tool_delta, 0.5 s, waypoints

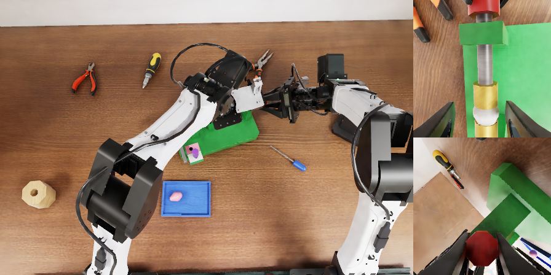R 137 800 407, -89 43 15, 22 70 -67, 22. L 47 786 380, 19 93 33, 29 27 -92, 42. Camera 883, 0 93 36, 100 1 0

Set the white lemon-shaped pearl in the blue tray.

R500500500500502501486 L494505508499498500499
